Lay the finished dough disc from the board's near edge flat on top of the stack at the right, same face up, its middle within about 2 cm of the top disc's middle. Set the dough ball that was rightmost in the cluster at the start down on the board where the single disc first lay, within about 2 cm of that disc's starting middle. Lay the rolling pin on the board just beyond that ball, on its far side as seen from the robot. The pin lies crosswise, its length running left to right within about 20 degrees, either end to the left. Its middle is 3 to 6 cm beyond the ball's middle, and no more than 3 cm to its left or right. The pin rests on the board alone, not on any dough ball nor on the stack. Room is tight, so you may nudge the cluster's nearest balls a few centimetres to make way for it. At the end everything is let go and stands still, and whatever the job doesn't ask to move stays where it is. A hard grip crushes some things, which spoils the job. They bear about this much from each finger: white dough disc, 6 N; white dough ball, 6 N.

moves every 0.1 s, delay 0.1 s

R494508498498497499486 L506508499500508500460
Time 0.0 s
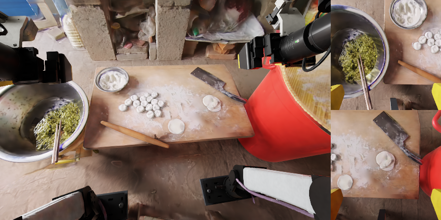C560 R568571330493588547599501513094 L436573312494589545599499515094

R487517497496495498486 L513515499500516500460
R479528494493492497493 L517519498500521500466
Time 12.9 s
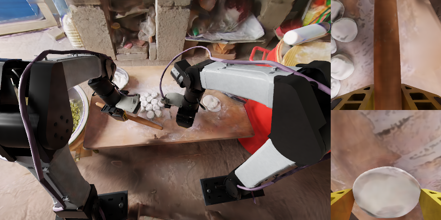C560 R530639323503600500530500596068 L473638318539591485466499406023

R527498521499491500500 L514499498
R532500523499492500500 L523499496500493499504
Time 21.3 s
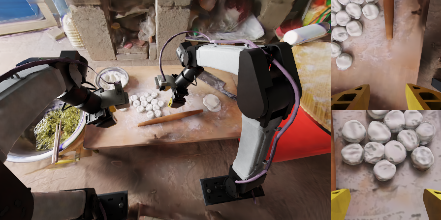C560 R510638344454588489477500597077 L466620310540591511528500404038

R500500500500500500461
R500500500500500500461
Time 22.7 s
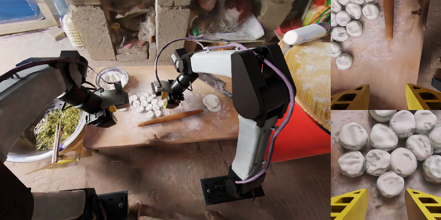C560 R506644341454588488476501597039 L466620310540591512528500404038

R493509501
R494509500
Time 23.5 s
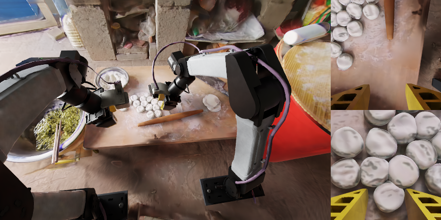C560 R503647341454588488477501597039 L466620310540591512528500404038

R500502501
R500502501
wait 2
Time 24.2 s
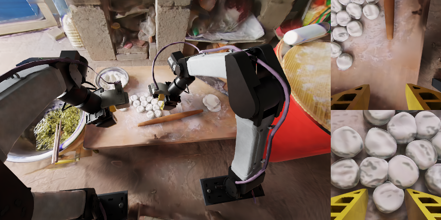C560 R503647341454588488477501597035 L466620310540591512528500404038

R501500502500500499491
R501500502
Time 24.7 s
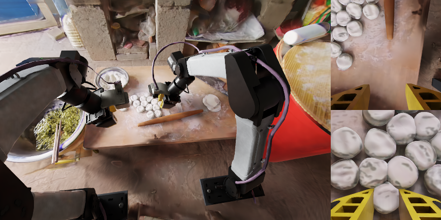C560 R503647341454588488477501597023 L466620310540591512528500404038

R504485502
R509473503
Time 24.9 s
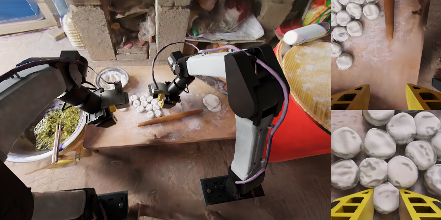C560 R503647341454588488477501597023 L466620310540591512528500404038

R513462505
R512465505
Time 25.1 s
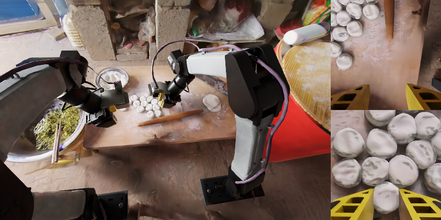C560 R504646341455588487477503597023 L466620310540591512528500404038

R510470504503499502500
R506476502503499502500
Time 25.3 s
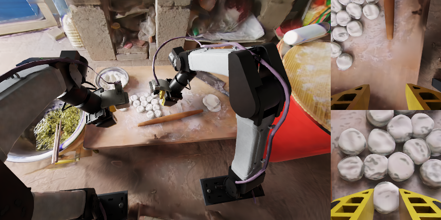C560 R505643341456588486477504597023 L466620310540591512528500404038

R503480502504499502500
R502480503504499502500
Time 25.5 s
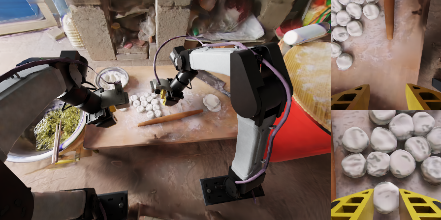C560 R506642341456589485477505597023 L466620310540591512528500404038

R502480505505499503500
R502482505505499503500
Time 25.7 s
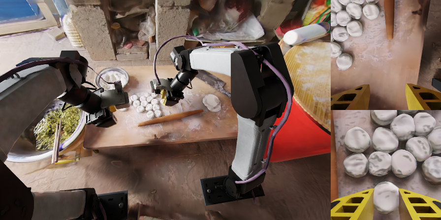C560 R506641341456589485477505597023 L466620310540591512528500404038

R501487504504500502500
R500495502
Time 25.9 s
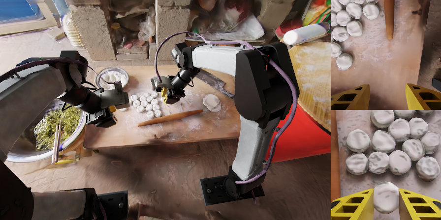C560 R507638342455588488476502597023 L466620310540591512528500404038

hold
R499502499
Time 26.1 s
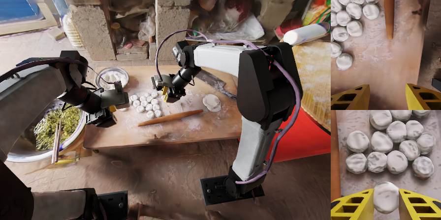C560 R507636342454588489476500597023 L466620310540591512528500404038

R499502499
R499502500
R499502500
R499502500
R499502500
R499502500
R499502500
hold
R502500494499505500500
R505499488499511500500
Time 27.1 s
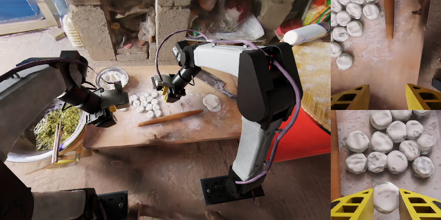C560 R507637342454588489477500597023 L466620310540591512528500404038

R509497481499519500500
R510492480500524500500
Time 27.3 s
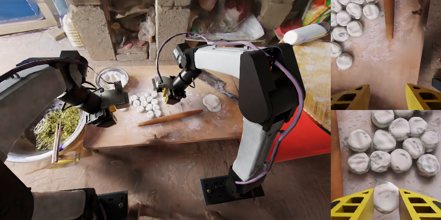C560 R508638339454588489481502598023 L466620310540591512528500404038

R508488485503528500500
R507491487503529500500
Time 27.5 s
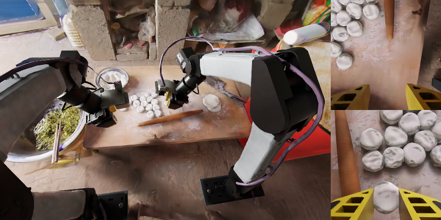C560 R510637335453588493492504600023 L466620310540591512528500404038

R507494487503530499500
R508496487502531499500
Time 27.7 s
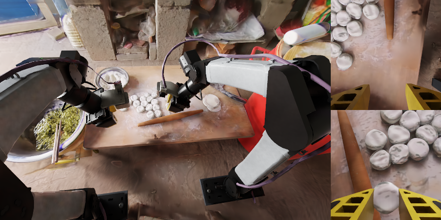C560 R511635331453588499505504600023 L466620310540591512528500404038

R508497488503532499500
R509497489503532499500
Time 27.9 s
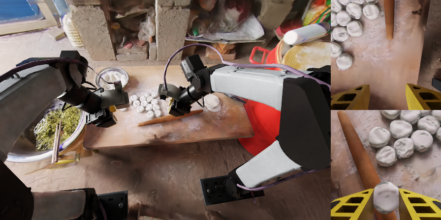C560 R513635328454588505519504598023 L466620310540591512528500404038

R510498490503533499500
R510498490503533500500
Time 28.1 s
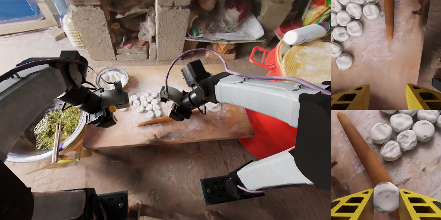C560 R514634324455589512532503595023 L466620310540591512528500404038

R511500490503534500500
R512502489503534500500
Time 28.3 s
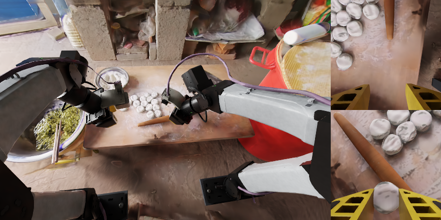C560 R516634321458589518545503589023 L466620310540591512528500404038

R512506492503534500500
R512509493503534499500
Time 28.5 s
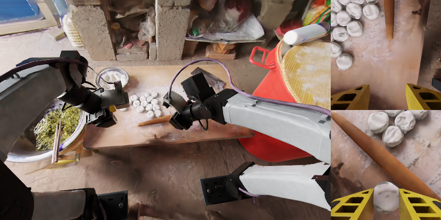C560 R517635317461589523556503582023 L466620310540591512528500404038

R510515498504529500500
R509517502505523500500
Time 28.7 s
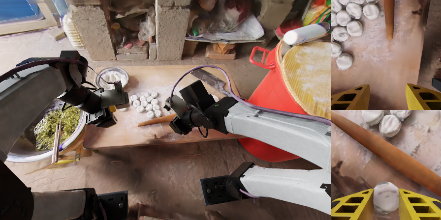C560 R518636315464590527565503576023 L466620310540591512528500404038

R508516506505517501500
R504508509506512501500
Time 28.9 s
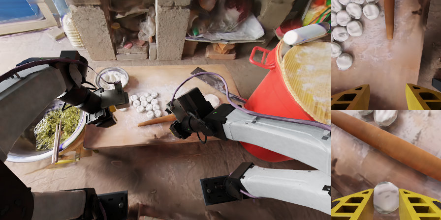C560 R520641313469590529573503568023 L466620310540591512528500404038

R501506510506508501500
R500508509505505500500
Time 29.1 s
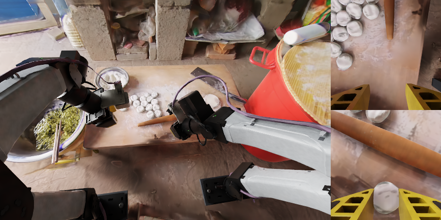C560 R520642313469590532576503564023 L466620310540591512528500404038

R501511507504504500500
R502512506504503499500
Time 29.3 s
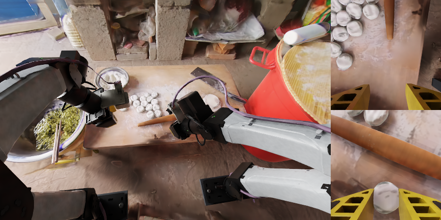C560 R520643314469589533577503563023 L466620310540591512528500404038

R501511507504503500500
R501510507504503500500
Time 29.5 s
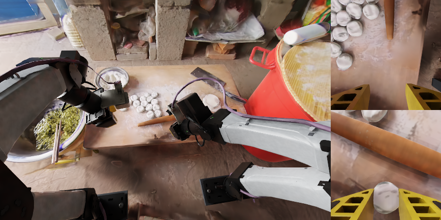C560 R520644313470590533577503563023 L466620310540591512528500404038

R501509507504503500500
R502506506504503500500
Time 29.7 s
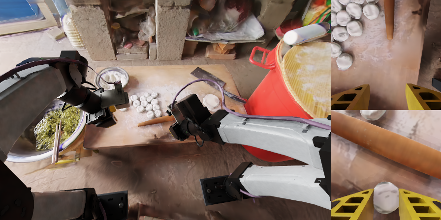C560 R520646314470589533577503563023 L466620310540591512528500404038

R502503506504503500500
R502502505504503499500
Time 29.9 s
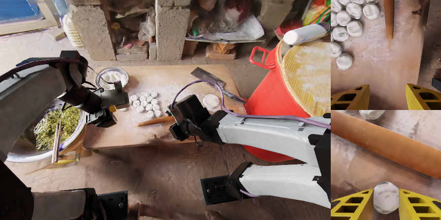C560 R520647314469589533577503563023 L466620310540591512528500404038

R503502505504503499500
R503502504504503499500
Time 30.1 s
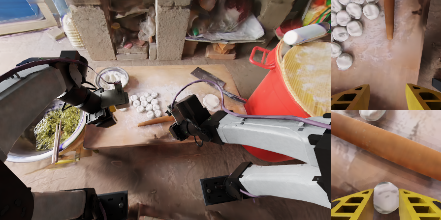C560 R520646314469589533578503563023 L466620310540591512528500404038

R503502504503502499500
R502502503503502499500
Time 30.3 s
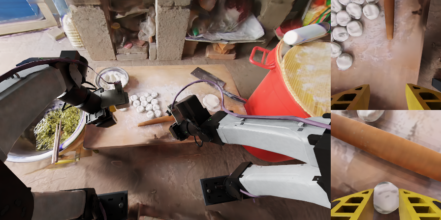C560 R520647314470589535578502562023 L466620310540591512528500404038

R501501503
R501501502
